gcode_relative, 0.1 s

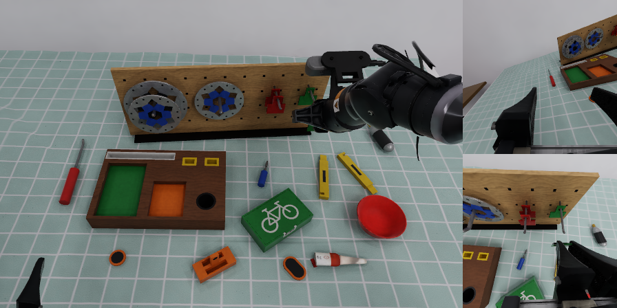R 463 -146 132, 64 5 -77, 9 -100 0, 16. L 177 314 151, 96 7 -25, -2 -95 -32, 100. Camera 34 32 551, 63 -2 -78, 0 -100 3

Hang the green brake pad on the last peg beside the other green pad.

T1 G91 G1 X0.8 Y0.3 Z0.2 A0.0 B0.0 C0.0 S0.0
